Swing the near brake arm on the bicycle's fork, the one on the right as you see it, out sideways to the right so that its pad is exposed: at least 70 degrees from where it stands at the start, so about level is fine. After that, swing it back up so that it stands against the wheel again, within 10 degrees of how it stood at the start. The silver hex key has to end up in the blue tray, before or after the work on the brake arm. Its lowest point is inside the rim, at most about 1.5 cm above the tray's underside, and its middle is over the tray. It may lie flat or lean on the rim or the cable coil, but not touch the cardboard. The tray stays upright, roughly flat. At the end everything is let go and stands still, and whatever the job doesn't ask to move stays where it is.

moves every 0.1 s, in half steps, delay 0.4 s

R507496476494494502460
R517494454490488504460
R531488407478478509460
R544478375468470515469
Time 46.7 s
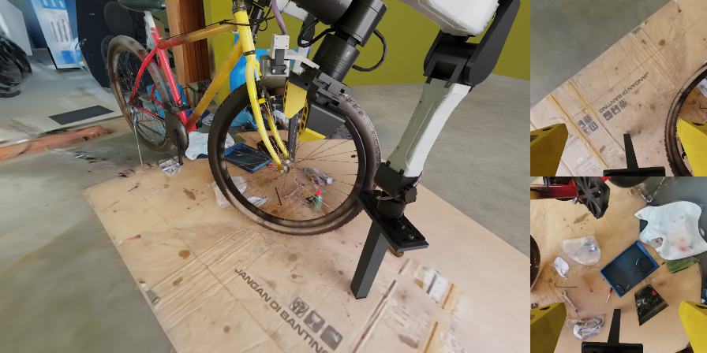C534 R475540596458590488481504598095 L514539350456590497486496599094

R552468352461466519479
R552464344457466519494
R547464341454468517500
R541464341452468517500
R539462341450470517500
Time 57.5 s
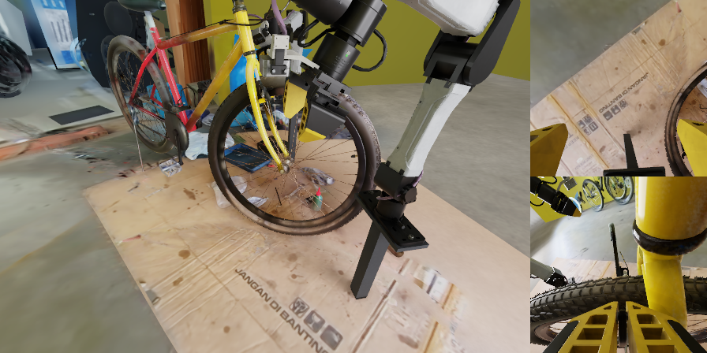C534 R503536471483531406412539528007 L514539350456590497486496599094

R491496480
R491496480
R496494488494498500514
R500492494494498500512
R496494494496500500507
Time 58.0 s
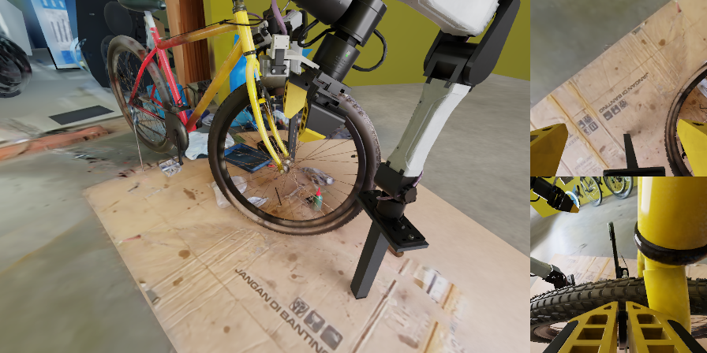C534 R503536471484534407412538529007 L514539350456590497486496599094

R490496496
R490496496
R490496496
R490496496
R490496496
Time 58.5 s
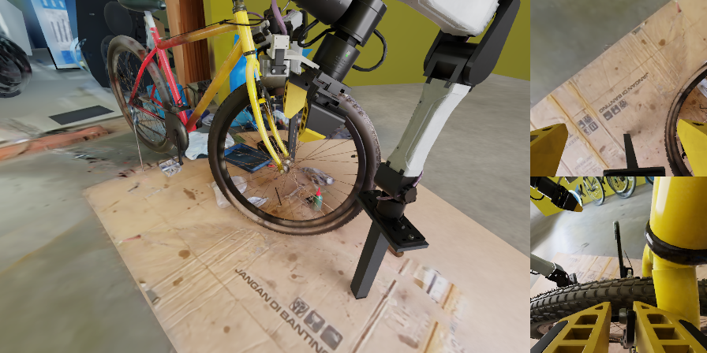C534 R504536470486533407412538527019 L514539350456590497486496599094

R490496496
R490496496
R493490518496502498522
R497482540496502498522
R496472584498506498511
R492454622498510500500
R494476628502506506500
R489514618510502512500
R488588580526496513500
R487644548538490513500
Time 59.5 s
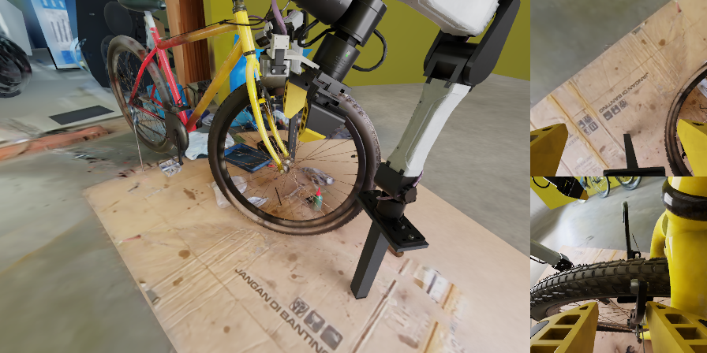C534 R510539475492537407411540523040 L514539350456590497486496599094

R485662532542488515500
R483660527541488517500
R481654525537488519500
R483650523535486521500
R483648519535484521500
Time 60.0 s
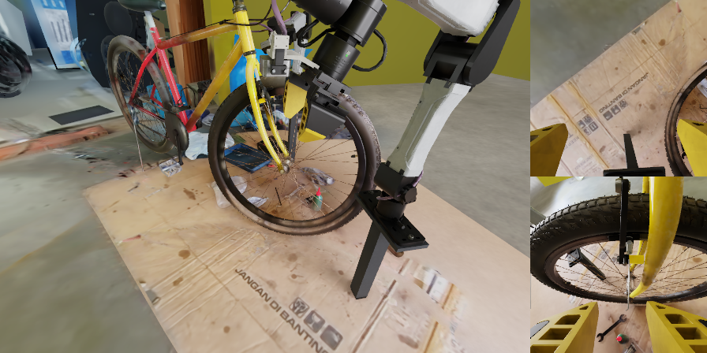C534 R514551492498549413409535521040 L514539350456590497486496599094

R478644513533484523500
R478644511531484525500
R480646511531484525500
R476646511531484527500
R474648509531482527500
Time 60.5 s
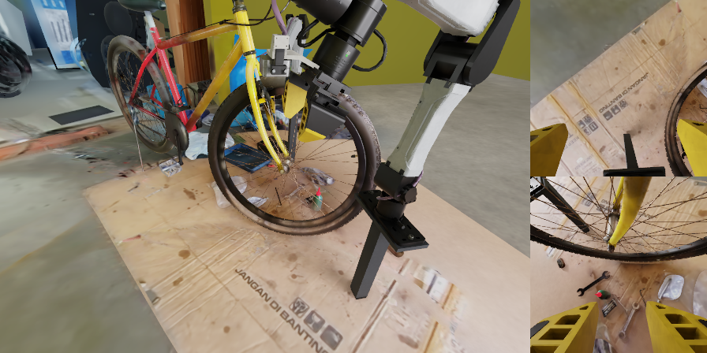C534 R517584498507571430406527518040 L514539350456590497486496599094

R474648509533482527500
R472646507533482527500
R470642499531482527500
R466638493529482527500
R468642495529482525500
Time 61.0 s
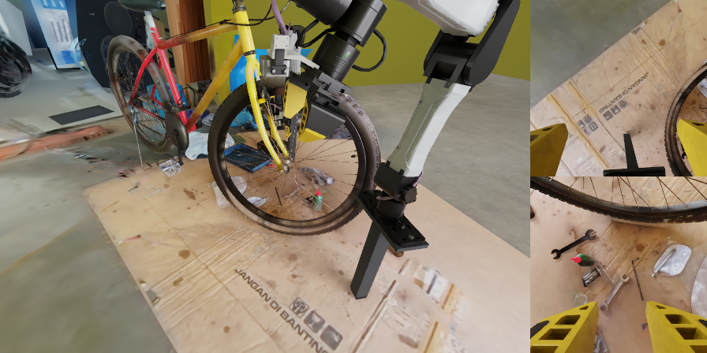C534 R522621503513589456402518507040 L514539350456590497486496599094

R470648503533482525500
R470646507533484523500
R472646511533484521500
R470628515527490519500
R468612517521494517500
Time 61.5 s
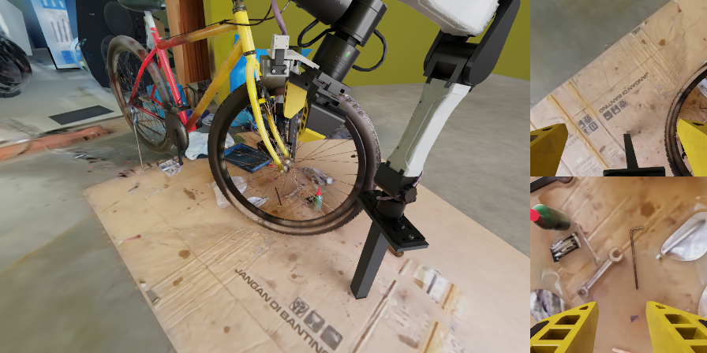C534 R525654505512598482401511495040 L514539350456590497486496599094

R469584519514498514500
R466566513510500512500
R466536507506500512500
R468516503504502512500
R468504505504502512500
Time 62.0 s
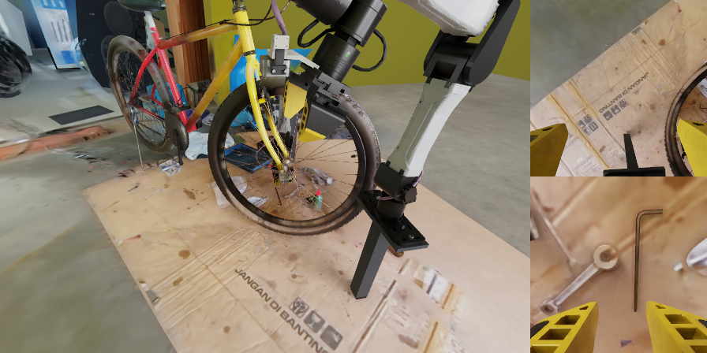C534 R526683506507600497401507486040 L514539350456590497486496599094

R468502503504502510500
R468502503504502510500
R470502507504502510500
R474504511504502508500
R484504514506502506500
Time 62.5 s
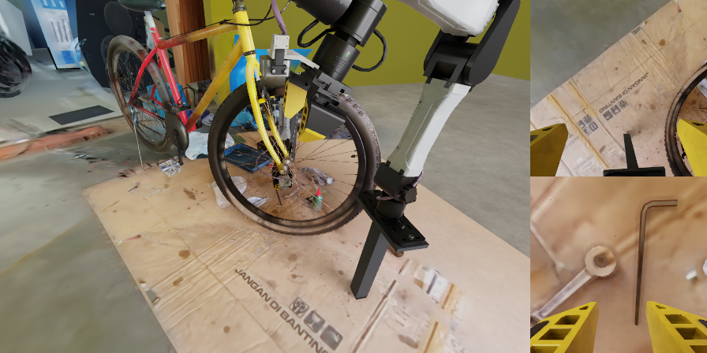C534 R526689506506600499401506485040 L514539350456590497486496599094

R488504512504502502500
R492502508
R494500502
hold
hold
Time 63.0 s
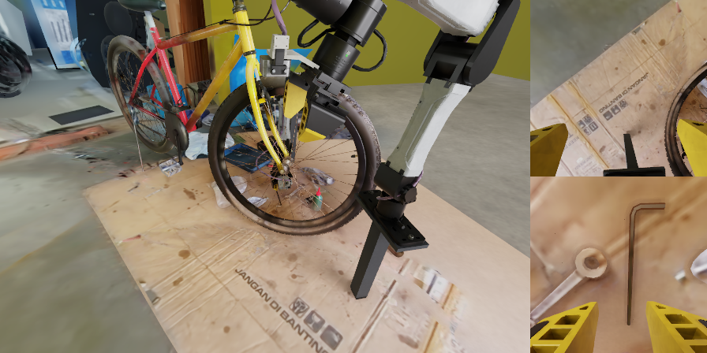C534 R523689506502600500401502484040 L514539350456590497486496599094

hold
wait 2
R500504498500500500486
R498510498500500500486
R496516498500500500493
R496518502
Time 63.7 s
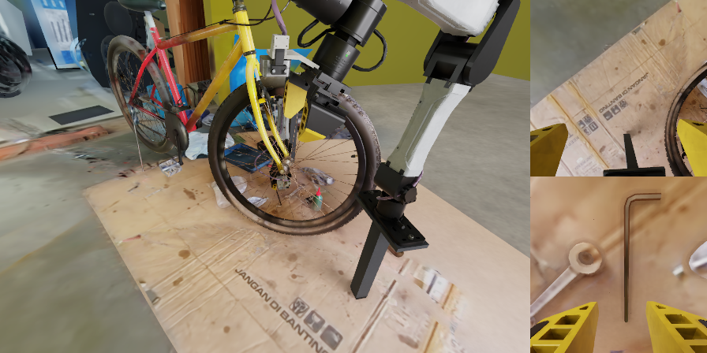C534 R522690507502600501401502485040 L514539350456590497486496599094

R494518504
R494518502
R494518498
R494516498
R494516498
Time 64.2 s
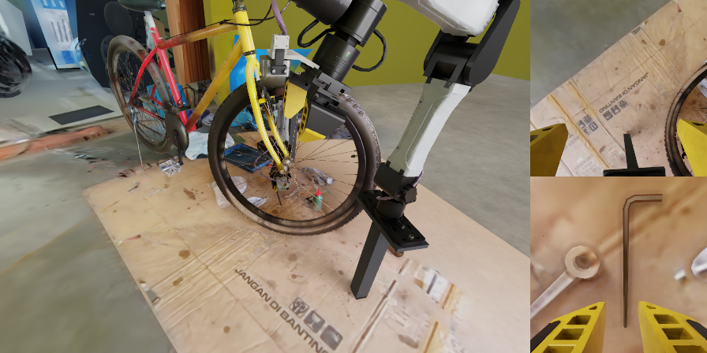C534 R522692507502600501401502485027 L514539350456590497486496599094

R494516498
R494518496
R494518496
R496518496
R496518496
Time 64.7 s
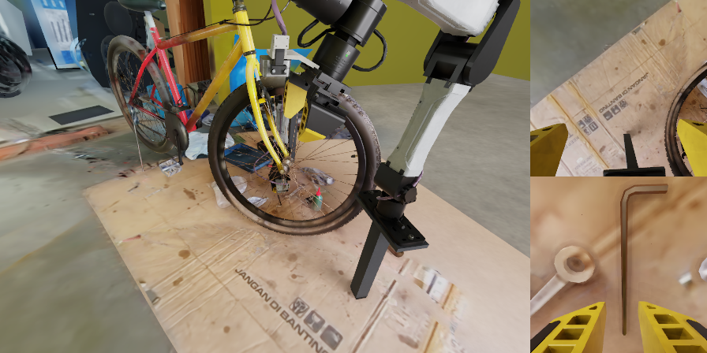C534 R521695508502600502401502485027 L514539350456590497486496599094

R498518494
R496516494
R496516494
R498518496
R498520494
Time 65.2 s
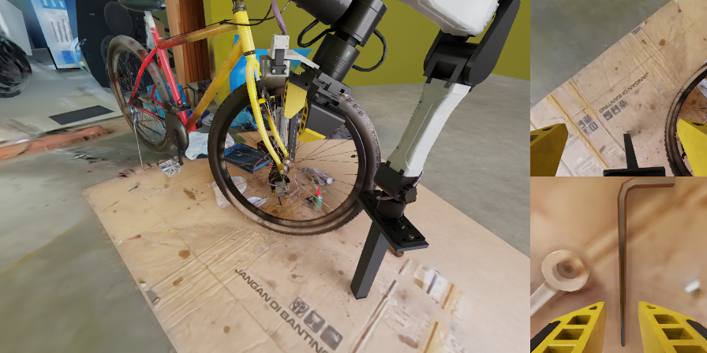C534 R521699508502600502401502485027 L514539350456590497486496599094

R498518496
R500500500500500500500
hold
hold
hold
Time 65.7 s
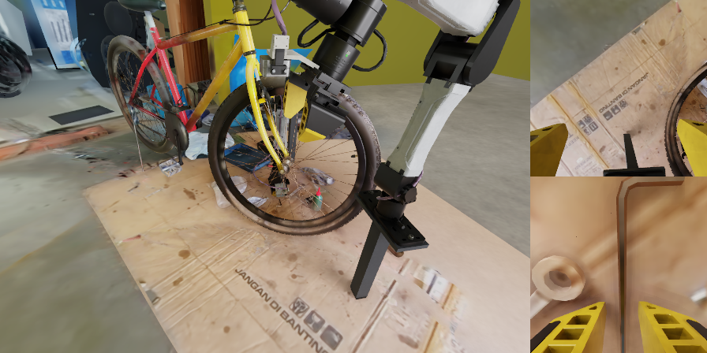C534 R521701508502600503401503485027 L514539350456590497486496599094

R500500500500500500474
R500502500500500500474
R500500500500500500492
hold
hold
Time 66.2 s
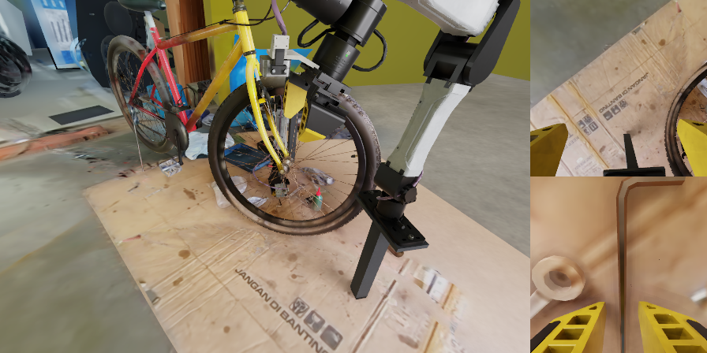C534 R521701508503600503401503485027 L514539350456590497486496599094

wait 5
R500482500
R500460500
R498422506498504500497
R492384502496506502497
R470380505488526504497
R450394511484546506497
R439436540486562506497
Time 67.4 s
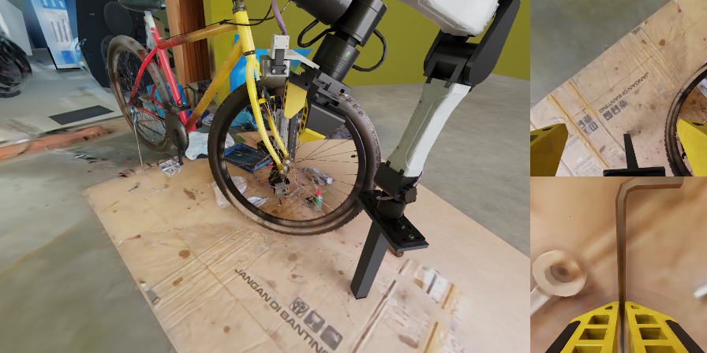C534 R521700509502600503401503485005 L514539350456590497486496599094

R440468564492570504497
R444484568492572504497
R444482562490572506497
R437476550488572508497
R431474544486572510497
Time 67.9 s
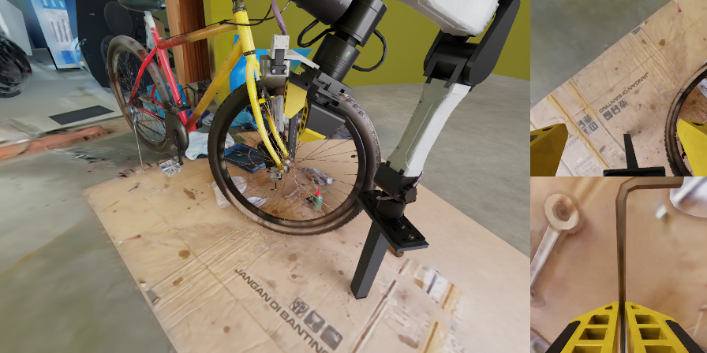C534 R516684522503600504400503505005 L514539350456590497486496599094

R427476544486572512497
R429478550488572510497
R432480556490572510497
R430480558490572510497
R430480560490570510497
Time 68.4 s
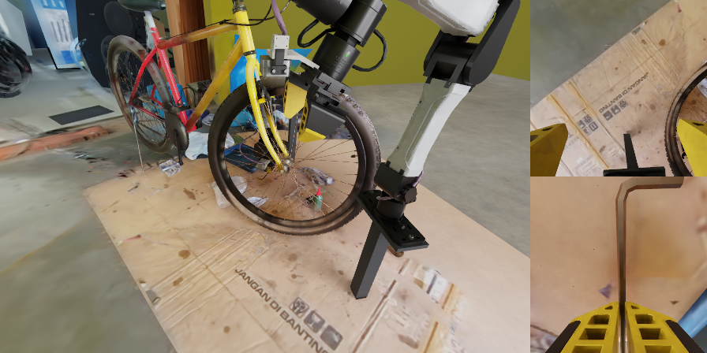C534 R508685543506600505413502549005 L514539350456590497486496599094

R428480562492570510497
R428482564492568510497
R428482566494568510497
R428482570496568510497
R428482574496568510497
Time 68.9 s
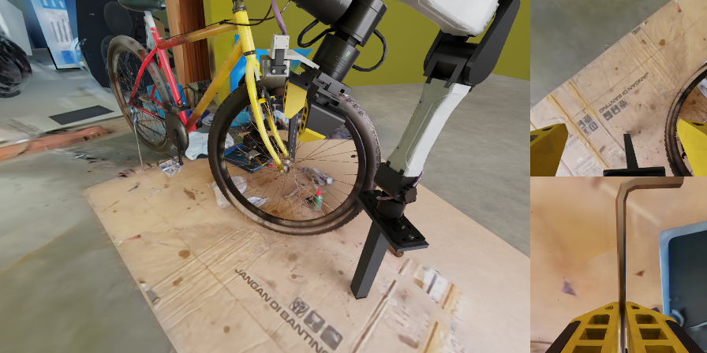C534 R499684561506600502444501583005 L514539350456590497486496599094

R430482576498568508497
R426482576498568510497
R428500572498564508497
R436518570498560506497
R455546547498544504497
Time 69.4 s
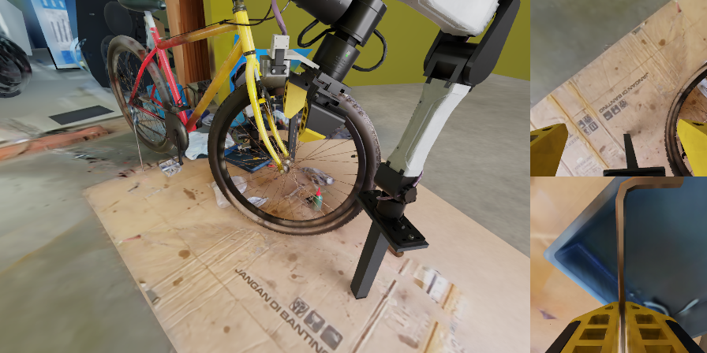C534 R490684577505600500482501598005 L514539350456590497486496599094

R487572526500528498497
R514574506500514494497
R514562498500506496497
R498536496
R486520496
